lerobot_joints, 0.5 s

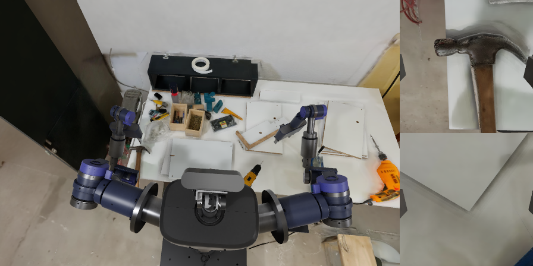R joints 126 -65 -80 -98 23 133 -21, 474 -425 125, 7 2 -100, 51 -86 2, 90. L joints 59 82 -91 -110 -12 139 -18, 411 465 110, 1 0 -100, -4 -100 0, 90. Camera -189 19 1314, 49 3 -87, 7 -100 0
{"right_j1.pos": 126.2, "right_j2.pos": -65.4, "right_j3.pos": -79.6, "right_j4.pos": -97.6, "right_j5.pos": 22.9, "right_j6.pos": 132.9, "right_j7.pos": -21.3, "right_grip.pos": 100, "left_j1.pos": 59.3, "left_j2.pos": 82.4, "left_j3.pos": -90.8, "left_j4.pos": -109.7, "left_j5.pos": -12.3, "left_j6.pos": 138.8, "left_j7.pos": -18.3, "left_grip.pos": 100}

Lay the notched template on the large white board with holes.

{"right_j1.pos": 138.7, "right_j2.pos": -58.9, "right_j3.pos": -101.3, "right_j4.pos": -84.1, "right_j5.pos": 37.8, "right_j6.pos": 123.5, "right_j7.pos": -49.5, "right_grip.pos": 100, "left_j1.pos": 59.3, "left_j2.pos": 82.4, "left_j3.pos": -90.8, "left_j4.pos": -109.7, "left_j5.pos": -12.3, "left_j6.pos": 138.8, "left_j7.pos": -18.3, "left_grip.pos": 100}
